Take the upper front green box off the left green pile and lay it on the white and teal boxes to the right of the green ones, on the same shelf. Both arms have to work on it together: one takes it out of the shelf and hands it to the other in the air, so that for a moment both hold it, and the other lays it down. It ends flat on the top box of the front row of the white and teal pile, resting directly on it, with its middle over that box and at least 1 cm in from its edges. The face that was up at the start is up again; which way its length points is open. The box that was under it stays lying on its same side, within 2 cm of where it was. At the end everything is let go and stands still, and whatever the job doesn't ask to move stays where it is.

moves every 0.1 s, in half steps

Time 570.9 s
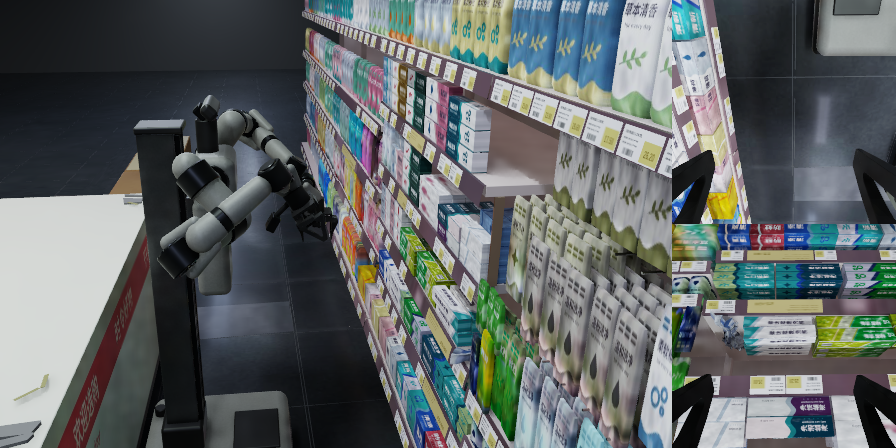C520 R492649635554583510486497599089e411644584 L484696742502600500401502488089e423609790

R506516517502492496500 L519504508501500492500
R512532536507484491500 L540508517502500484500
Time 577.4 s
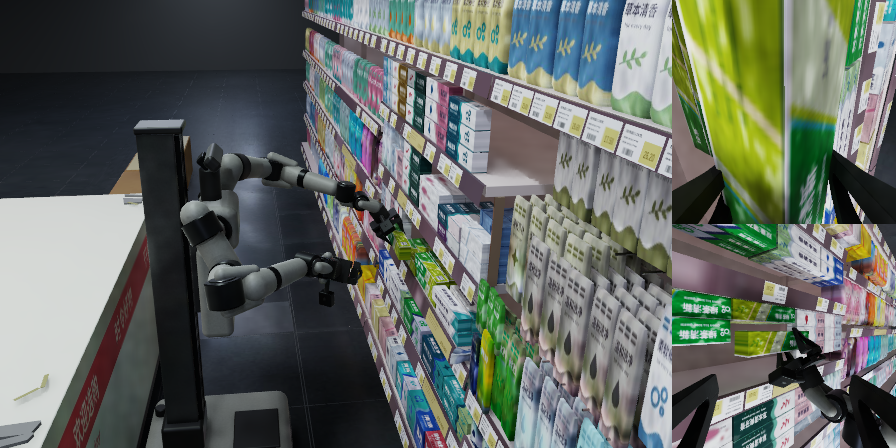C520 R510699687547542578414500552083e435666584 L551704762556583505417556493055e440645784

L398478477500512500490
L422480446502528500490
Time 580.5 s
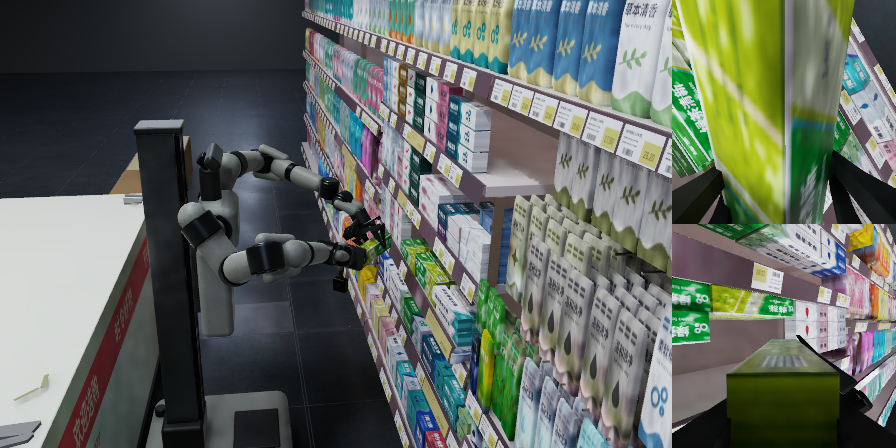C520 R520697706545542579414497551033e458649596 L534699726548584473429555543055e435640786

R498504502500500500468
R498504502500500500468
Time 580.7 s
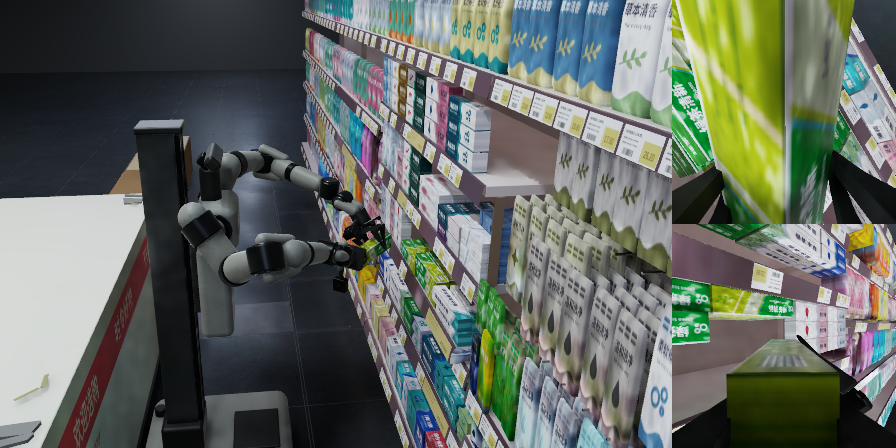C520 R520697706545542579414497551033e458649596 L534699726548584473428555543055e435640786

R498504502500500500468
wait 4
L500502500498500500519
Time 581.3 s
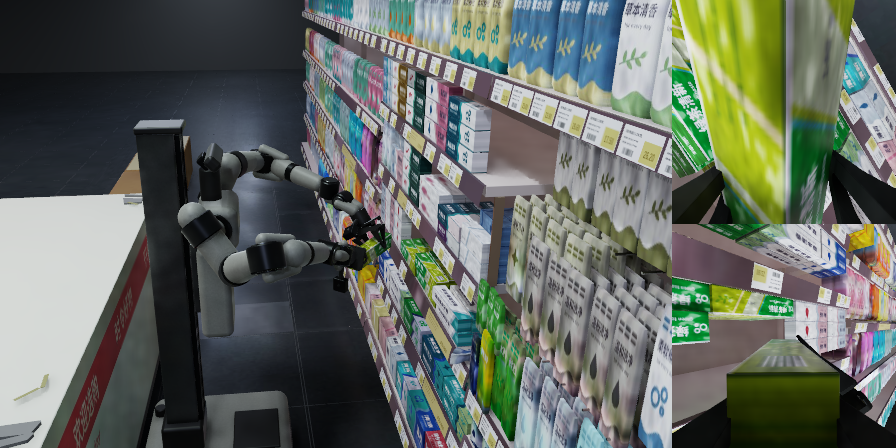C520 R520697706545542579414497551033e459649596 L534699727548584473428555543056e435640786

L500502500498500500519
L500504500500500500514
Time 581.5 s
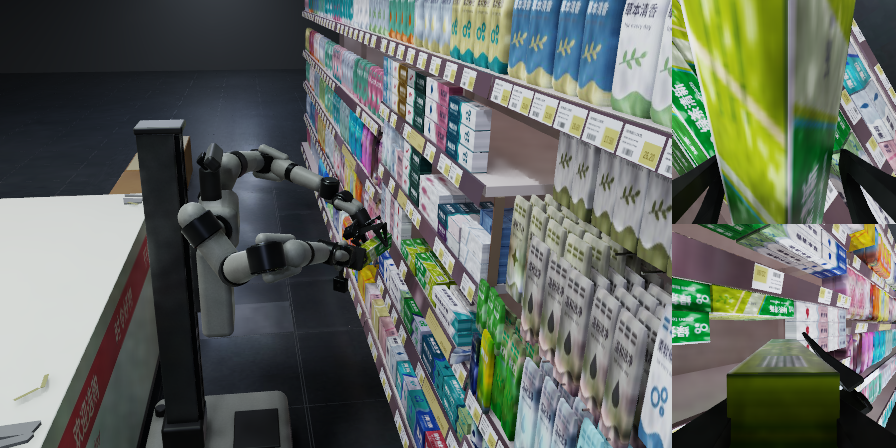C520 R520697706545542579414497551033e459649596 L534699726548583473429555543071e435640786

L498504500
L500504502
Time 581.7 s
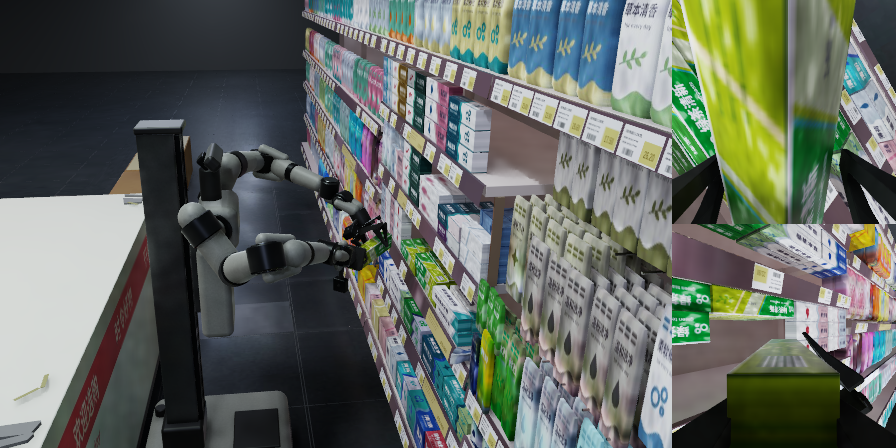C520 R520697706545542579414497551032e459649596 L534699726548583473429555543072e435640786

L500504500
hold
L489486505
L480470512
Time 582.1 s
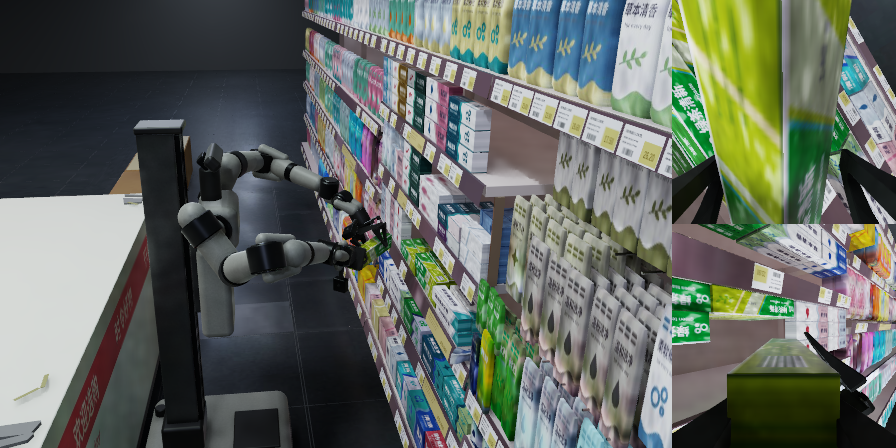C520 R520697706546542579414497551032e458649596 L533698726547584472428555543072e433639786

R507500477500506500490 L467462524500500500505
R512498453498512500490e475494477 L462458534500500498505
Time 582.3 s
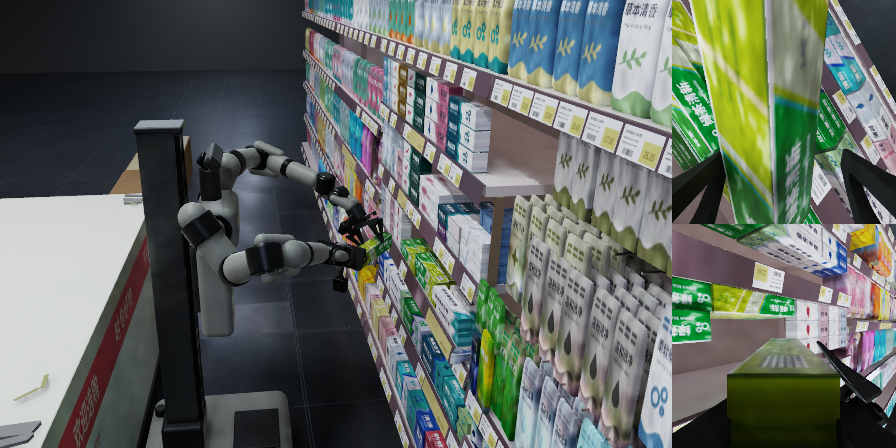C520 R520696706546541579414497551032e458650595 L530696728547583472429555543073e431637787

R523496414498520500490e445510457 L452472542
R536484388498528498490 L451486550
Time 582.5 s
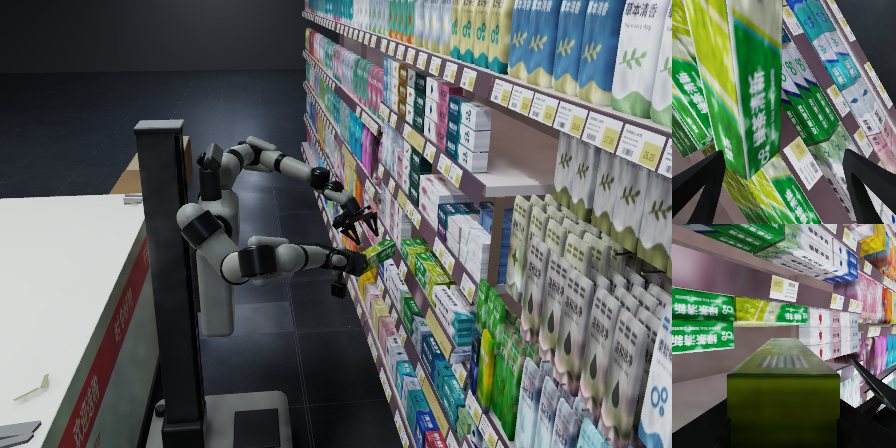C520 R521697696551543574419497558032e452651590 L525692733548583472429556543076e423633788

R538474374500532496490 L448494548
R535482367498532500490 L444502545
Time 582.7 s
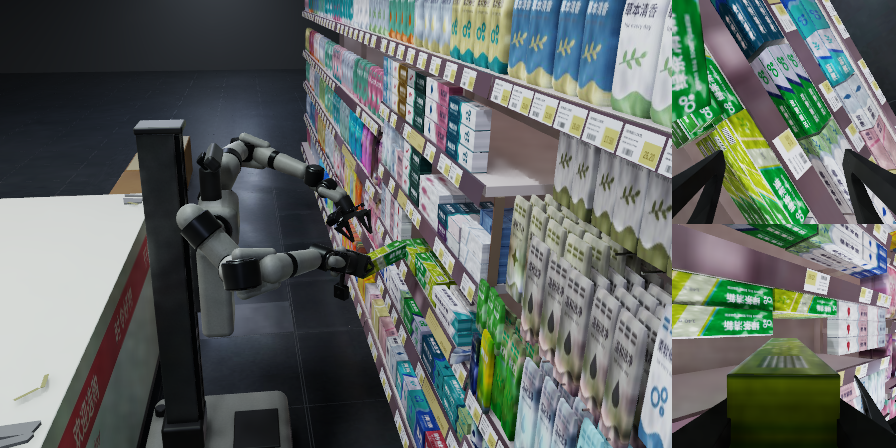C520 R524695687558542570423498564033e445655586 L521691736548583472429556543076e419630789

R533488363500534502490 L453500538
R535484365500534498490 L464496532
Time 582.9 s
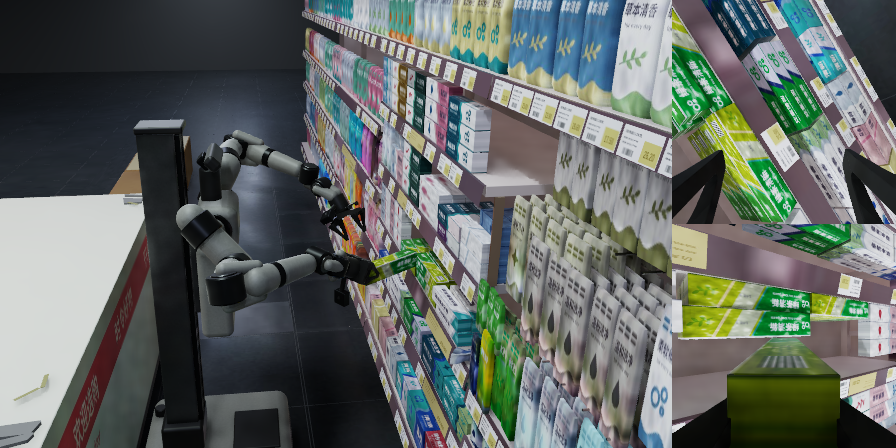C520 R527694673565544562431498573033e436662582 L516692740548583472429555543076e413628789

R537486366500534498490 L480498516
R541486366500534500490 L492500503
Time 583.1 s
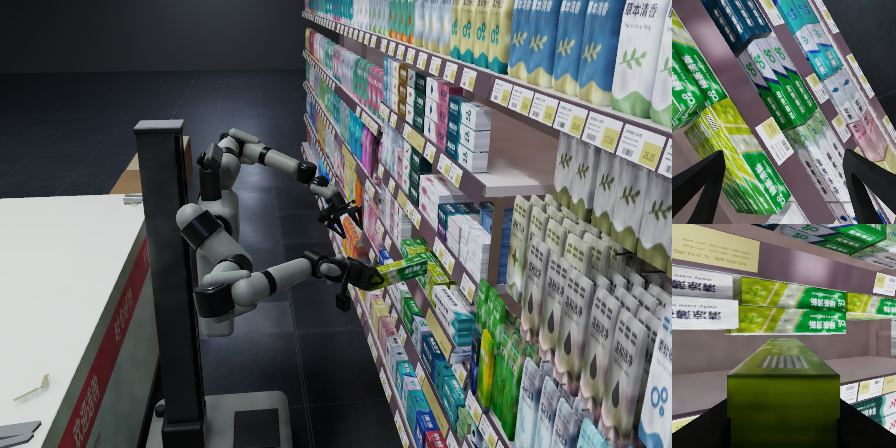C520 R531693661571544554440499580033e429669581 L514691743548583473428555543076e410627788

R561492379500534500490 L497502496
R578498393498534500490 L497502494
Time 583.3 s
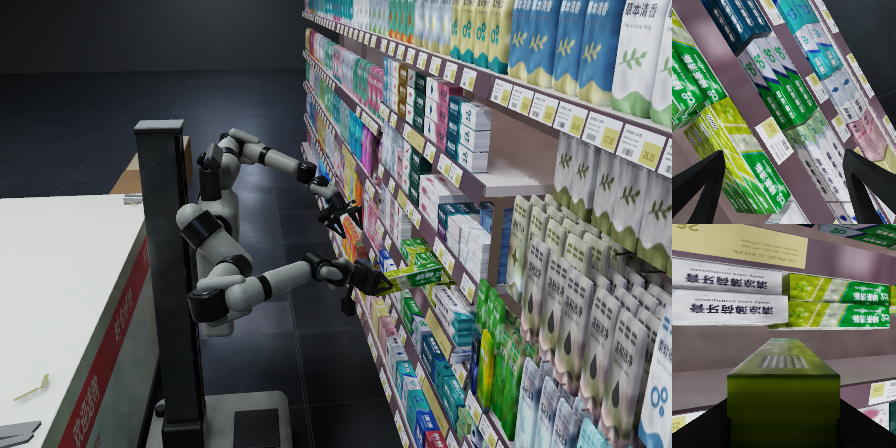C520 R538691645579543543453499588033e427671581 L514691743548583473428555543076e410627788

R596504427498532500490 L497502494
R604508460498526502490 L497502494
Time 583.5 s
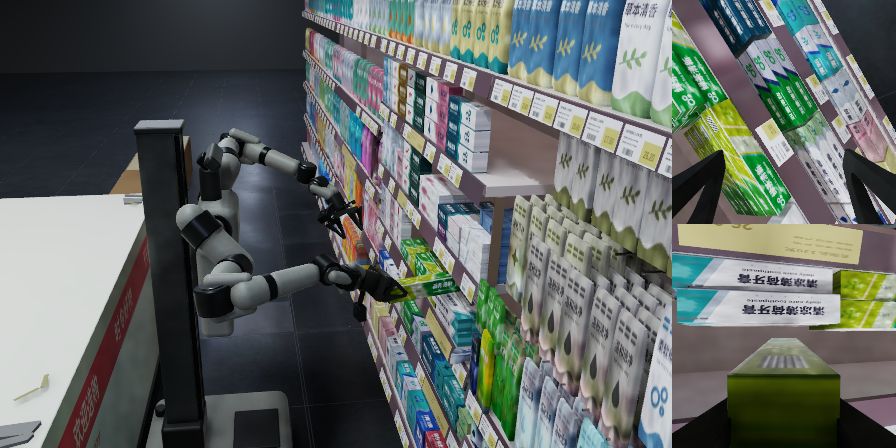C520 R548692638583544534463498593033e431667582 L514691743548583473429555543076e410627788

R582504486496516500490 L498500496
R559500493496510500490
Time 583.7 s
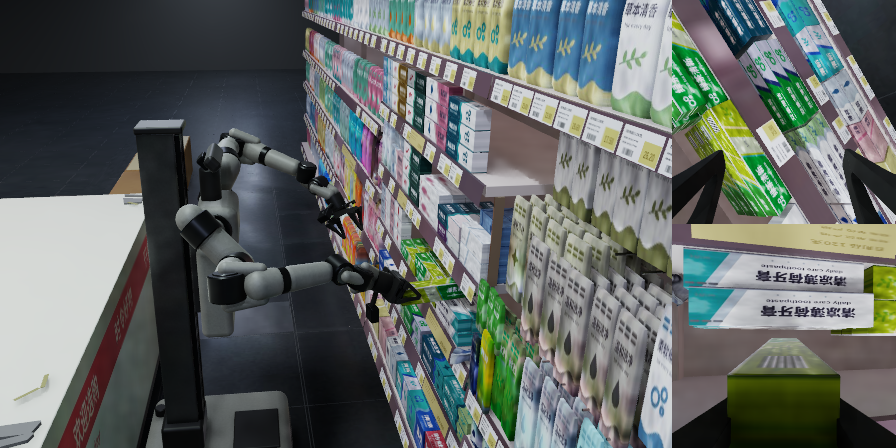C520 R555693637585544529468499595033e438661583 L514691743548583473429555543076e410626788

R529500497
R513502496
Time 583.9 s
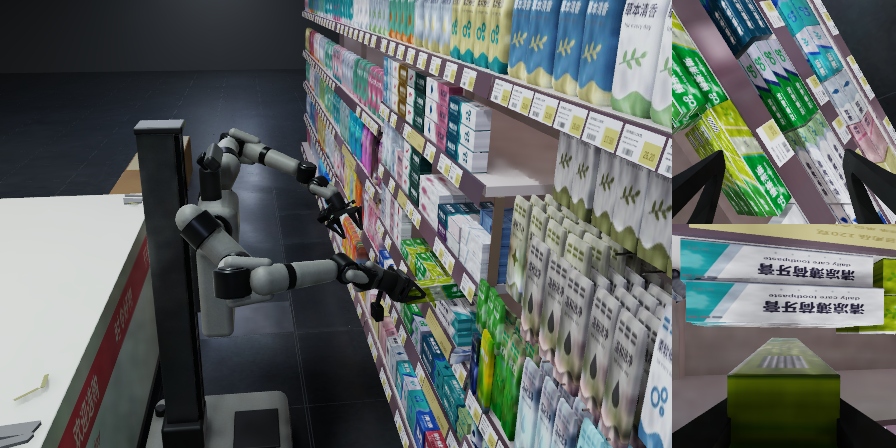C520 R558693637585544528469500595033e440659583 L514691743548583472429555543076e410626788

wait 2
R500502496
R500502496
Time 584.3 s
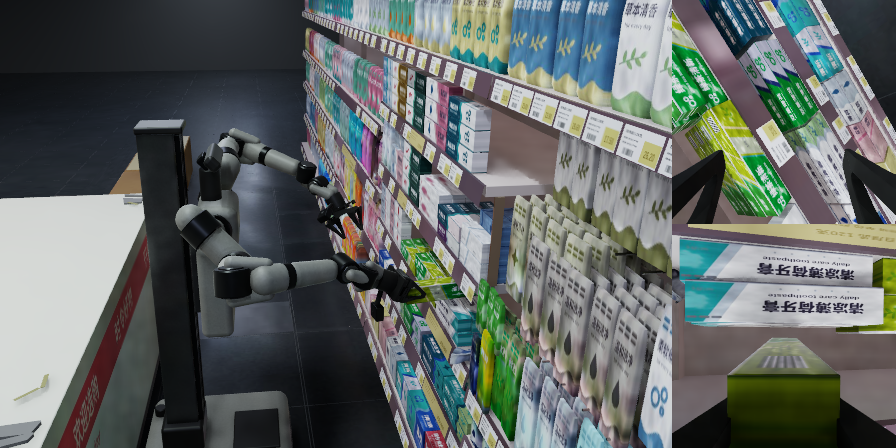C520 R558692637585544528469500595033e440659583 L514691742548583472429555543076e410626788

hold
hold
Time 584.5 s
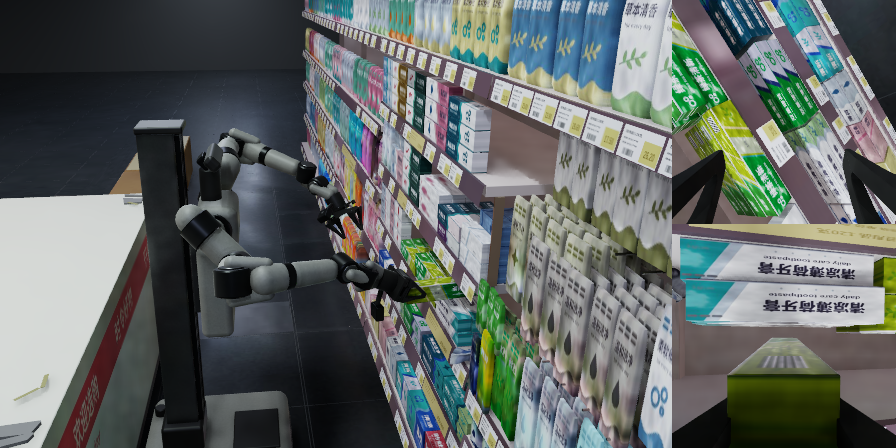C520 R558692637585544528469500595033e440658583 L514691742548583472429555543076e410626788

hold
R517510510498502498490
R532518520
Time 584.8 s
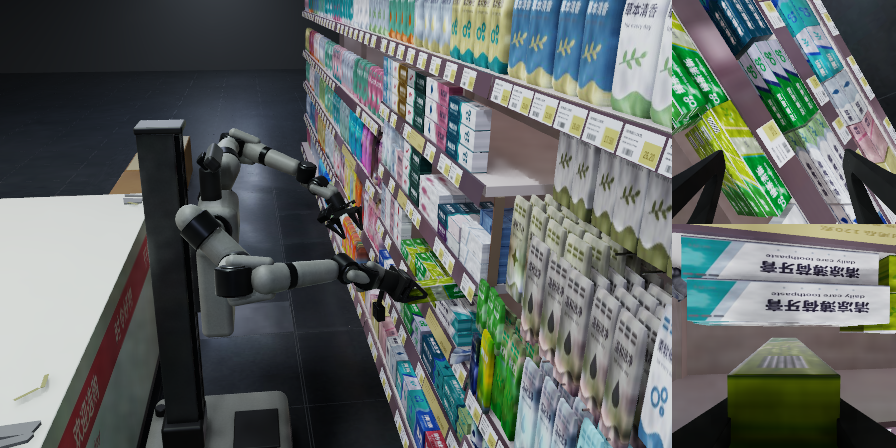C520 R560693637586543527470500595033e442657584 L514691742548583472429555543076e410626788

R539526525500502498490
R535532524500502498490
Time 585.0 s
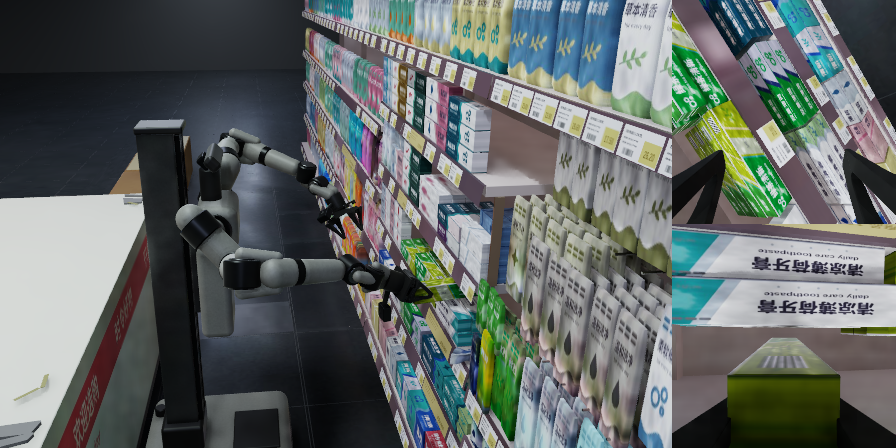C520 R564694640587542527471500596033e446654586 L514691742548583472429555543076e410626788

R521534513
R505532505e517480508
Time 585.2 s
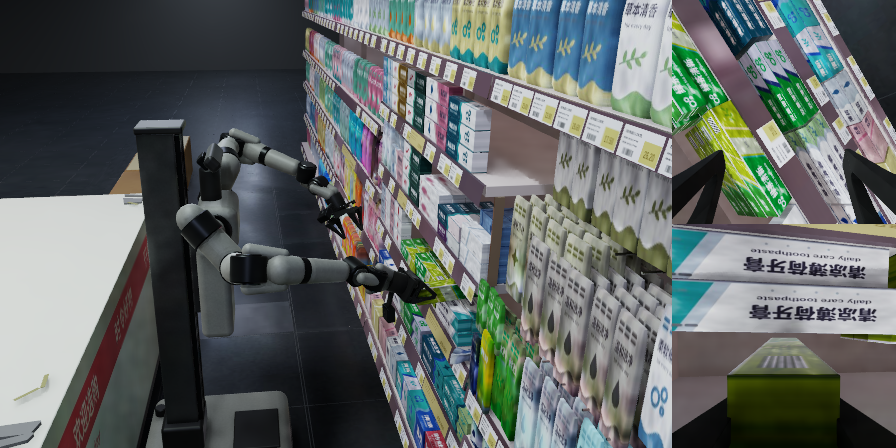C520 R566697641587541526471501596033e449652588 L514691742548583472429555543076e410626788

R498522498e508484503
R498504502
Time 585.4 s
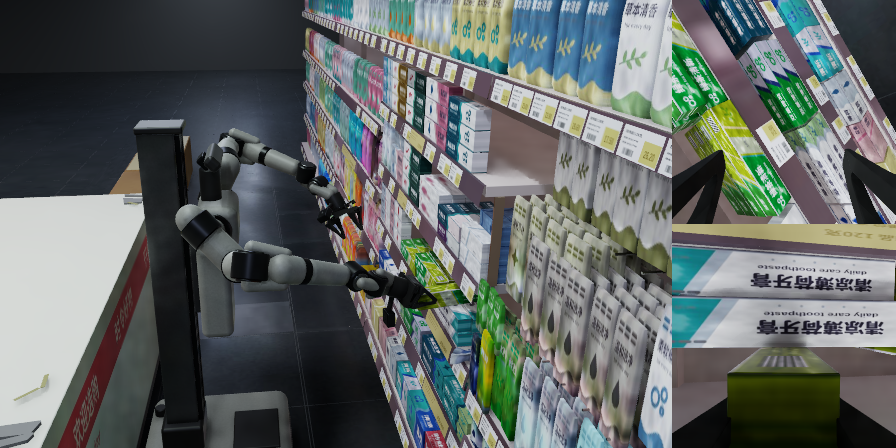C520 R566698640587542526472500596033e450651588 L514691743548583472429555543076e410626788

R498506504
R498506504
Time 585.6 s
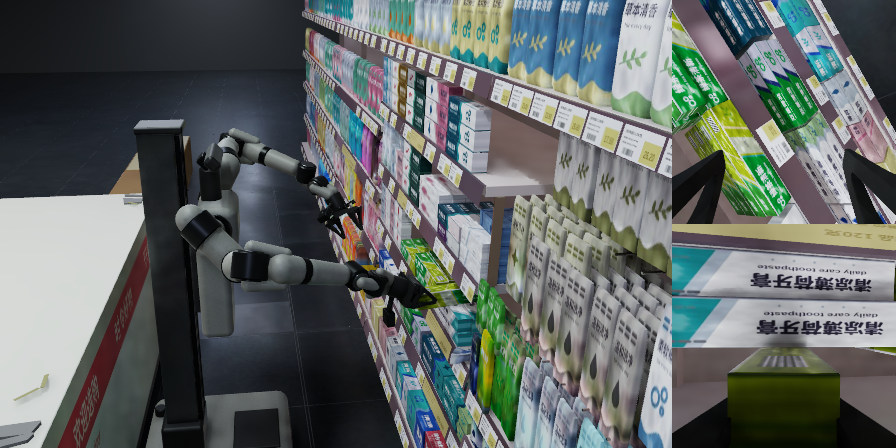C520 R566698640587542526472500596033e450651588 L514691743548583472429555543076e410626788

R498506504
R498506504
R498506504
R498506504
R498506504
R498506504
R498504502
R498504502
R500504502
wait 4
R500500498500498500529
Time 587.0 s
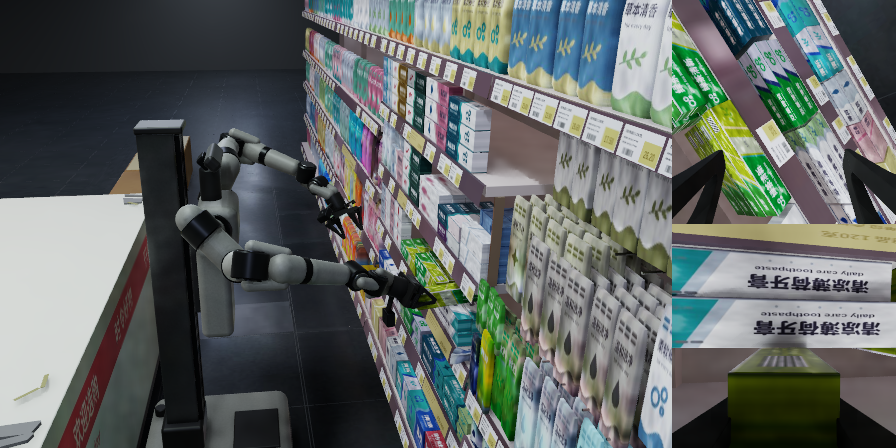C520 R566699641587542526471500596034e450651588 L514691742548583472429555543076e410626788

R500500498500498500529
R483500492502500500530
